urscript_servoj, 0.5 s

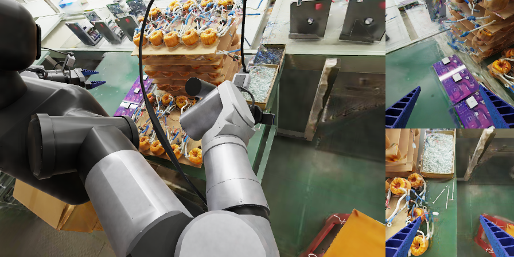R joints 46 -79 -33 -145 -53 51 -48, 292 -371 199, 58 2 -81, 3 -100 0, 103. L joints 20 45 37 -118 86 62 130, 356 391 224, 74 -36 -57, -46 -89 -4, 103. Camera -40 -526 746, 36 47 -81, 39 -86 -33
servoj([0.8048, -1.3815, -0.5710, -2.5302, -0.9311, 0.8876, -0.8452]) # right
rq_move(0) # right
servoj([0.3542, 0.7791, 0.6390, -2.0655, 1.5029, 1.0751, 2.2627]) # left
rq_move(0) # left

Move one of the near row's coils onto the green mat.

servoj([0.3663, 1.1492, 0.1984, -2.2896, 1.5045, 0.8898, 2.4404]) # left
